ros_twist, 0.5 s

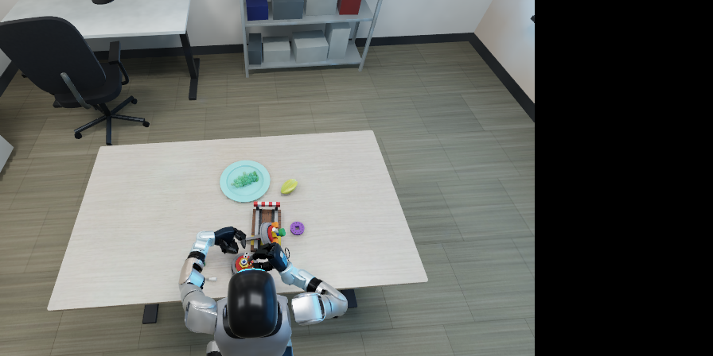R 194 12 181, -32 94 -8, 42 22 88, 25, tips -54 66 112, -51 98 120, -62 49 36. L 255 53 159, -79 -56 24, 54 -83 -17, 28, tips 2 64 124, 2 101 130, 42 42 54. Camera -154 -32 1215, 56 -3 -83, -7 -100 -1

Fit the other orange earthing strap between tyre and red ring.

right_twist: {linear: {x: 0.009, y: 0.005, z: -0.005}, angular: {x: 0.18, y: 0.02, z: 0.06}}
right_gripper: {position: 0.011}
right_thumb: {thumb_x: 0.000, thumb_y: 0.000, thumb_z: 0.000}
right_index: {index_x: 0.000, index_y: 0.000, index_z: 0.000}
right_middle: {middle_x: 0.000, middle_y: 0.000, middle_z: 0.000}
left_twist: {linear: {x: -0.026, y: -0.020, z: 0.009}, angular: {x: -0.04, y: 0.04, z: 0.00}}
left_gripper: {position: 0.024}
left_thumb: {thumb_x: 0.000, thumb_y: 0.000, thumb_z: 0.000}
left_index: {index_x: 0.000, index_y: 0.000, index_z: 0.000}
left_middle: {middle_x: 0.000, middle_y: 0.000, middle_z: 0.000}
